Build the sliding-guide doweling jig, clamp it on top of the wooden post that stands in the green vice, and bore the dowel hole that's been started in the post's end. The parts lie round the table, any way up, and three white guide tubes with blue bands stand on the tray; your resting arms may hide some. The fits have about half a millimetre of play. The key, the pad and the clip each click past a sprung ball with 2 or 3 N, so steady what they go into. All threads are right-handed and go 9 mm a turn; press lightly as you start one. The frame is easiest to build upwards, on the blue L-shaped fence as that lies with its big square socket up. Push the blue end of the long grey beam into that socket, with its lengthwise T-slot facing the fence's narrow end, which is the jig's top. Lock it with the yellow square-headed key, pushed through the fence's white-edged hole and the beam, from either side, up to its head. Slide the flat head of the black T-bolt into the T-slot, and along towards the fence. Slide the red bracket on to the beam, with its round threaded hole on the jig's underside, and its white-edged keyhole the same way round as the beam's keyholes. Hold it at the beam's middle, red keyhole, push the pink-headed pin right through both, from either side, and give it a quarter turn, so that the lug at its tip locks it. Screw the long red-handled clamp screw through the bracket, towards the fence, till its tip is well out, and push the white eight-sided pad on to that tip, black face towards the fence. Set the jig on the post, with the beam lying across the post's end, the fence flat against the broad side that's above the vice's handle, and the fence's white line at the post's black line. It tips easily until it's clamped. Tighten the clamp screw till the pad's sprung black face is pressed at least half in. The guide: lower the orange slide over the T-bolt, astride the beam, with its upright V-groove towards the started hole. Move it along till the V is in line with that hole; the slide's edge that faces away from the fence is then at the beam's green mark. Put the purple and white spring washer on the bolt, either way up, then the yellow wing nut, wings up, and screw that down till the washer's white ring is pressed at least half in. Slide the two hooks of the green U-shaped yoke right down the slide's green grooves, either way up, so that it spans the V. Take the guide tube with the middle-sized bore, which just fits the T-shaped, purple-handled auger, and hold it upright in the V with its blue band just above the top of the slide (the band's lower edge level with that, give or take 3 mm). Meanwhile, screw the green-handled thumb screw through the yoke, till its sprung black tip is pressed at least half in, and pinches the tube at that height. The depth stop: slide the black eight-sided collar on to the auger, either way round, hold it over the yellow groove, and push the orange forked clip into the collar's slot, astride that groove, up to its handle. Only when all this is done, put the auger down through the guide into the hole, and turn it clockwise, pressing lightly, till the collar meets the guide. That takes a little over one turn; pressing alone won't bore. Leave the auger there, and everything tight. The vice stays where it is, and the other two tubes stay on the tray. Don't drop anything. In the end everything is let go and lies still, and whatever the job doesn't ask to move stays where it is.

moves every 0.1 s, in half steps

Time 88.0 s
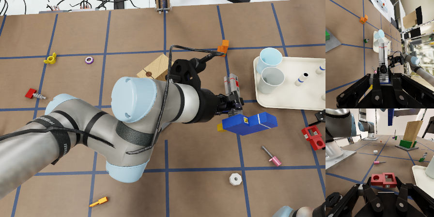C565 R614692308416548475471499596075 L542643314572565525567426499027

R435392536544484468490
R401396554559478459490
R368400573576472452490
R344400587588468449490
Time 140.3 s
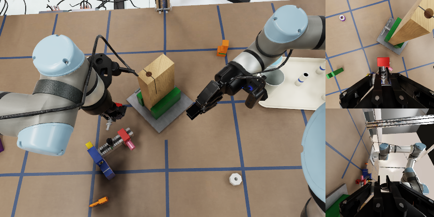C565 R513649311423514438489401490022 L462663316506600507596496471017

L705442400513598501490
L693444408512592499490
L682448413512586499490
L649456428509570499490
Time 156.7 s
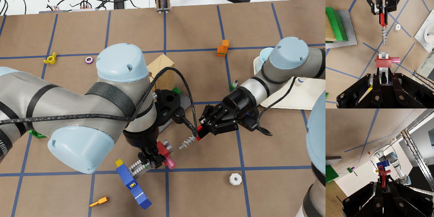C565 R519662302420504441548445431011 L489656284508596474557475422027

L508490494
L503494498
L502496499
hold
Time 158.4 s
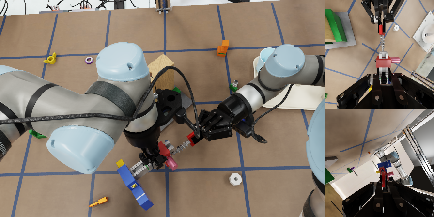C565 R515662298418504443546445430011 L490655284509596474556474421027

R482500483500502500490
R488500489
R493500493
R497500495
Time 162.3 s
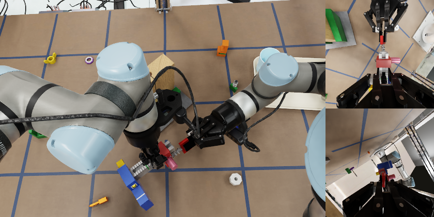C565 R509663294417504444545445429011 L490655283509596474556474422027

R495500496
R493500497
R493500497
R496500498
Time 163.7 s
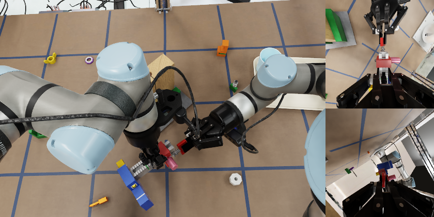C565 R508662293417504444545445429011 L490655283509596474556474422027

R496500498
R496500498
R496500498
hold
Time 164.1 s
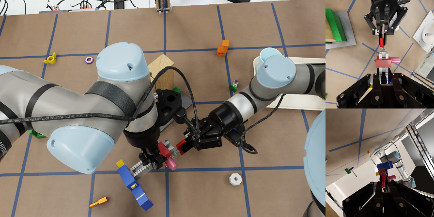C565 R507663293417504444545445429011 L490655283509596474556474422027

R500500500
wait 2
R504500502
R507500503
R508500504
R509500506
R510500508
R510500508
R507500507
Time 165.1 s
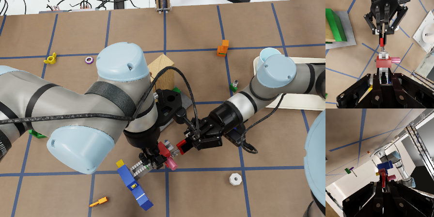C565 R508662293417504444545446429011 L490655283509596474556474422027

R506502506
R505502504
R505502504
R505502504481500489490
R505502504463500477490
R502502503427504452490
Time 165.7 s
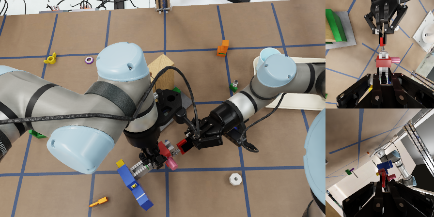C565 R508662293417504444543439433011 L490655283509596474556474422027

R501502502399506430490
R500502500375506413490
R500502500361508403490
R500502500354508395490
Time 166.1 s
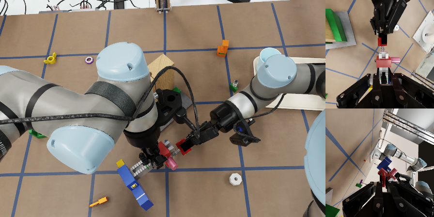C565 R508663293417504444516406470011 L490655283509596474556474422027

R500500500349508392490
R500502500344508388490
R499502498339508384490
R499502498334508380490
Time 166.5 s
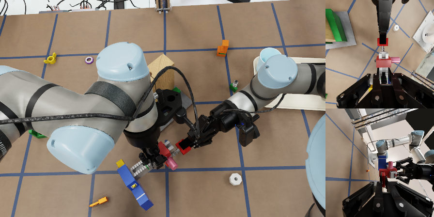C565 R508663293418506444477406524011 L490655283509596474556474422027

R499502498329508376490
R499500498324510372490
R499500498319510368490
R499500498314510364490
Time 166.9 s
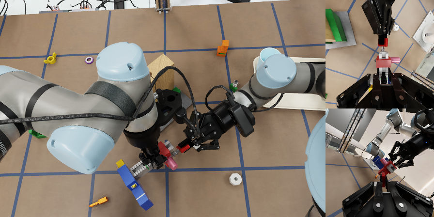C565 R508663293419507442447449568011 L490655283509596474556474422027

R499500498310510362490
R499500498305510358490
R499500498299510357490
R499500498295510353490
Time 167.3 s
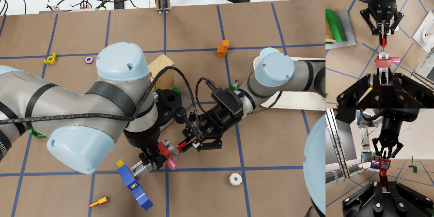C565 R507663293420507441443518580011 L490655283509596474556474422027

R499500498292510353490
R499500498290510349490
R500500500286510347490
R500500500285510345490
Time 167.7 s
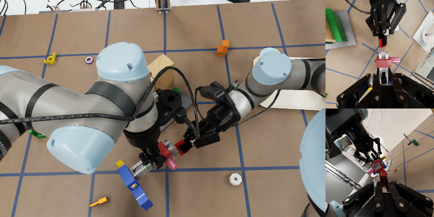C565 R507663292420505440467580551011 L490655283509596474556474422027

R500500500281510343490
R500500500280510341490
R497500499276510339490
R497500499273512339490
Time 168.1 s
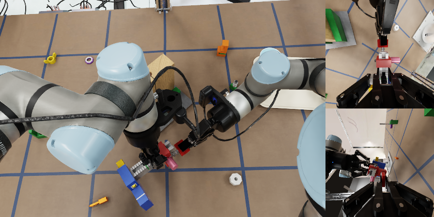C565 R507663292420503440508600494011 L490655283509596474556474422027

R497500499272512337490
R498500501268512335490
R498502501264512333490
R498502501261514332490
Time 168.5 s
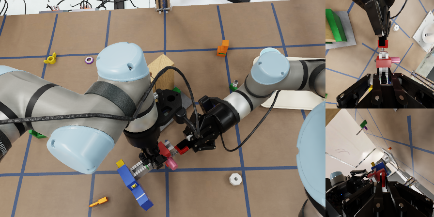C565 R507662292419502441545568442011 L490655283509596474556474422027

R498502501259514329490
R498502501255514326490
R498502501251514324490
R498502501249514321490
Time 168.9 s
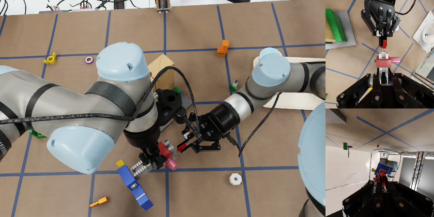C565 R506663292418502442558503418011 L490655283509596474556474422027

R498502501245514319490
R498502501240514315490
R498502501235516311490
R498502501231516309490
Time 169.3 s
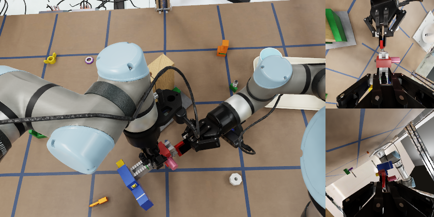C565 R506663292418503443543438434011 L490655283509596474556474422027

R497502499226516305490
R499502498221516301490
R499502498216516297490
R499502498219516298490
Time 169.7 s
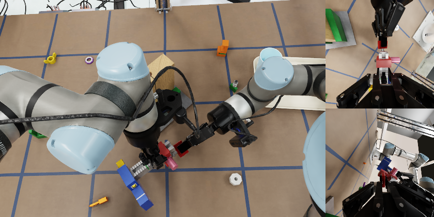C565 R506663292418505443508402480011 L490655283509596474556474422027

R499502498222516298490
R499500498242516314490
R499500498261514328490
R499500498292512350490
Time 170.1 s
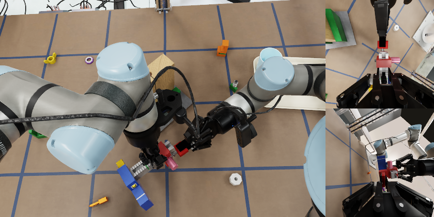C565 R506663292418506443470411535011 L490655283509596474556474422027

R499500498325510374490
R500500500357508396490
R500500500391506419490
R501500502424504443490
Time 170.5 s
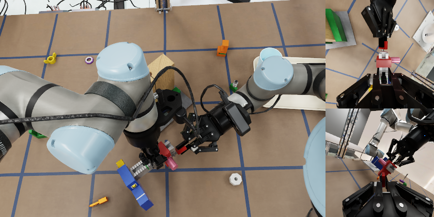C565 R506663291419506442445459572011 L490655283509596474556474422027

R501500502455502465490
R501500502476502482490
R501500502489500491490
R501500502495500496490
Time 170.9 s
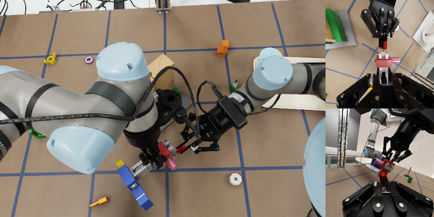C565 R506663291419507442442476578011 L490655283509596474556474422027

hold
hold
hold
R501500502487500492490
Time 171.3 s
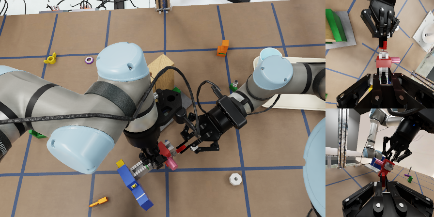C565 R506663292419507441442477578011 L490655283509596474556474422027

R500500500475500481490
R500500500444502458490
R499500498417502440490
R499500498393504422490
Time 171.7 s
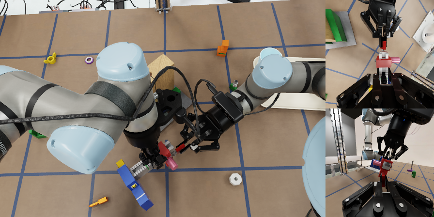C565 R506663292420507441440501580011 L490655283509596474556474422027

R498500497378504413490
R498500497369504404490
R499502498365504402490
R499500498363504402490
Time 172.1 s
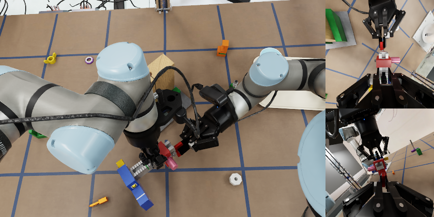C565 R505663291421505439454562564011 L490655283509596474556474422027

R499500498362504400490
R499500498362504400490
R499500498362504400490
R499500498371504408490
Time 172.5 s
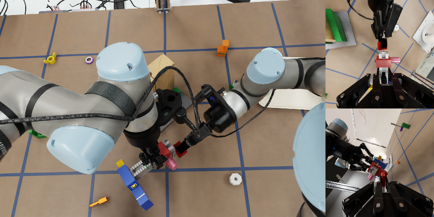C565 R505663291422502438490598516011 L490655283509596474556474422027

R499500498380504414490
R499502498404502432490
R500502500426502446490
R500502500451502466490
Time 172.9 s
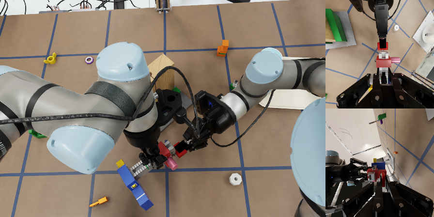C565 R505663291421500438521594474011 L490655283509596474556474422027

R500502500470502479490
R500502500483500489490
R500500500492500496490
hold
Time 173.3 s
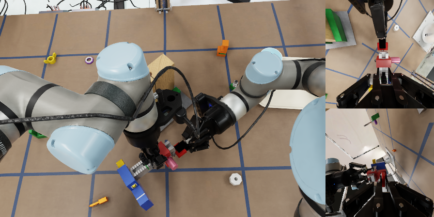C565 R505663291421500439527590465011 L490655283509596474556474422027

hold
hold
R502502499499500498514
R502502499499500498514
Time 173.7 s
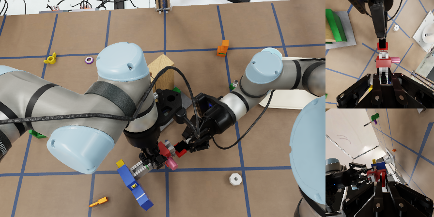C565 R505663291421500438527590465011 L490655283509596474556474422027

R500502500500500500514
R500502500500500500514
R500500500500500500507
hold
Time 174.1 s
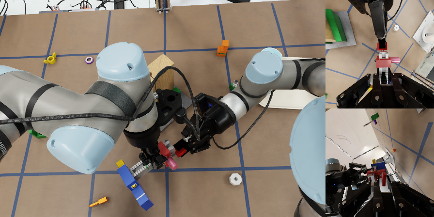C565 R505663291421500438527590465025 L490655283509596474556474422027

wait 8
R509500506
R519500514
R545502535500500500525
R570502555500502500525
R590512553537494519525 L514496503494496494490
